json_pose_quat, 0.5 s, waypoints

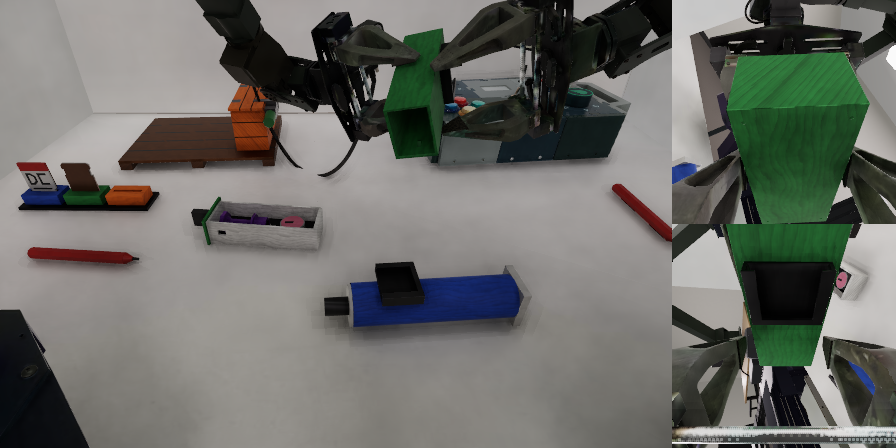R 271 -80 193, -12 94 -32, 17 -30 -94, 67. L 316 -51 190, -61 -78 14, -18 31 93, 57. Camera -111 29 324, 80 1 -60, 0 -100 -1
{"right": {"position": [0.271, -0.080, 0.193], "rotation": [0.581, -0.807, -0.106, -0.002], "gripper": 0.067}, "left": {"position": [0.316, -0.051, 0.190], "rotation": [0.745, 0.574, -0.315, -0.124], "gripper": 0.057}}

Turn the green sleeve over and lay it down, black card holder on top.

{"right": {"position": [0.269, -0.057, 0.184], "rotation": [0.580, -0.808, -0.104, -0.004], "gripper": 0.068}, "left": {"rotation": [0.745, 0.575, -0.316, -0.124], "gripper": 0.046}}
